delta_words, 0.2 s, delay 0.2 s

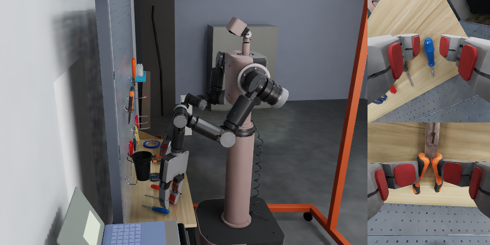R -134 947 1933, -38 92 -9, 19 -2 -98, 9. L -69 892 1366, -13 99 7, -63 -2 -78, 42. Camera 958, 0 34 94, 100 0 0

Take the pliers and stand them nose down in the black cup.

R right 1 up 34 away 2 tipaway 0 close 9 L right 0 tipaway 0
